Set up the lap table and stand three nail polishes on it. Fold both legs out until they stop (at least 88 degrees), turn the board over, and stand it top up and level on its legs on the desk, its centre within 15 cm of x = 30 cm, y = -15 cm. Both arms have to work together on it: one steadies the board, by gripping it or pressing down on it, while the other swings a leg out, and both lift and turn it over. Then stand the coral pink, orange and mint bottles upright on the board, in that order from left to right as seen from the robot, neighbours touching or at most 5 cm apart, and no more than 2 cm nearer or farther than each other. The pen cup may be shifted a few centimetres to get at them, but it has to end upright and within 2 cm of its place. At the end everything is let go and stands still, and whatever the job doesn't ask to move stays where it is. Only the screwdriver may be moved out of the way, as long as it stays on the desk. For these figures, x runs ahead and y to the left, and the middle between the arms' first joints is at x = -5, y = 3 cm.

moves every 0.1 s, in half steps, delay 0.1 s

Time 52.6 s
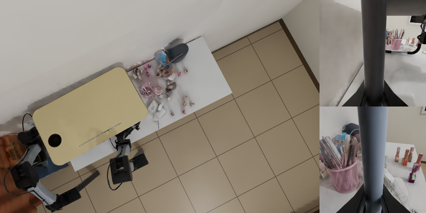C585 R475832272567507574574499432015 L339832268580498560560494420014

R505536493493502497490 L455504528518472503490
R503538493493502497490 L455504530516470502490
R503540493491502497490 L455508530515470501490
R505536493489502496490 L455510530513470500490
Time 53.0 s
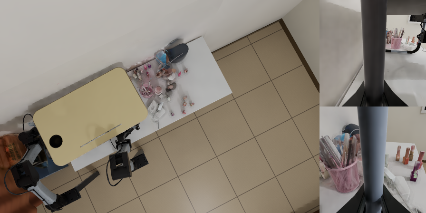C585 R475834272567506574574503432015 L339832268580497560560498420014

R503532493487502495490 L455512530511470500490
R503530493485502494490 L455512530509470499490
R503530493483502494490 L455512530509470499490
R503530493483502494490 L455512530509470499490
